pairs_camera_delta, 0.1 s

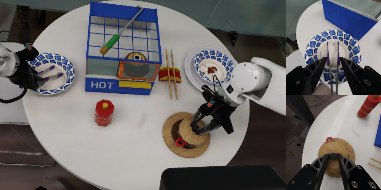R 170 107 897, -58 59 56, -45 -80 39, 18. L -340 -61 936, 26 7 96, 73 64 -24, 34. Camera 856, 19 -52 -83

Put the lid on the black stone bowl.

R: position x=+0 y=+0 z=+0 grip=-2 | L: position x=-2 y=+2 z=+0 rotation rx=-0.2 ry=-0.2 rz=+0.0 grip=+1
